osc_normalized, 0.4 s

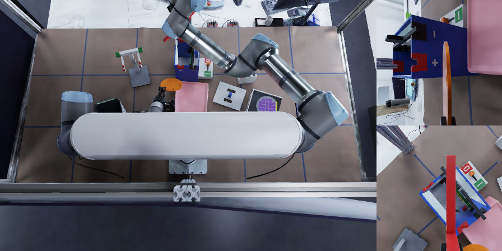R 648 33 535, -1 0 -100, -68 -73 1, 14. L 383 139 274, 82 -14 -55, -55 5 -83, 5. Camera -141 -15 1607, 21 1 -98, -1 -100 -1

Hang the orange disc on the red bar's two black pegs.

[0.000, 0.000, 0.000, 0.000, 0.000, 0.000, 1.00, -0.044, -0.143, 0.202, -0.601, 0.273, 0.056, 1.00]
